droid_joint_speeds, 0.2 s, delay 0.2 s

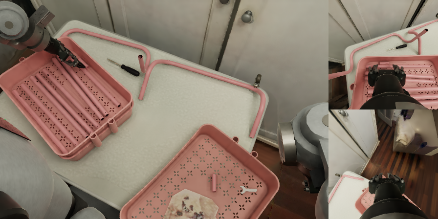R joints -6 8 -43 115 149 3 81, 398 -466 233, 20 -32 -93, -85 -53 -1, 24. L joints 19 -10 57 -110 -96 28 -25, 416 334 79, 41 -11 -91, -21 -98 2, 72. Camera 103 -266 833, 38 26 -89, 57 -82 0

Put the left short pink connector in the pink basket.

[0.00, 0.00, 0.00, 0.00, 0.00, 0.00, 0.00, 0.76, 0.01, -0.04, 0.01, 0.07, 0.03, -0.02, 0.03, 0.30]
